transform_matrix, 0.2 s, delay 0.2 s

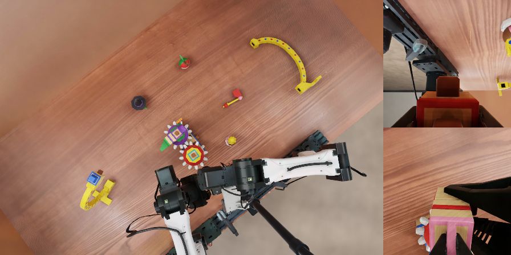R 142 53 241, -3 31 -95, 32 90 28, 5. L 147 75 182, -25 -64 -72, 95 -32 -4, 31. Camera 253 65 1273, 7 -6 -100, -61 -79 0
right matrix: -0.947 0.321 -0.028 0.142 0.297 0.903 0.309 0.053 0.125 0.284 -0.951 0.241; gripper: 0.005
left matrix: 0.200 0.948 -0.249 0.147 0.697 -0.316 -0.643 0.075 -0.689 -0.045 -0.724 0.182; gripper: 0.031

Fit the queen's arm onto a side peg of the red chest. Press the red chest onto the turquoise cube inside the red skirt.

right matrix: -0.942 0.333 -0.049 0.145 0.301 0.899 0.317 0.054 0.150 0.283 -0.947 0.249; gripper: 0.000
left matrix: 0.213 0.944 -0.252 0.144 0.722 -0.326 -0.611 0.081 -0.658 -0.052 -0.751 0.173; gripper: 0.000
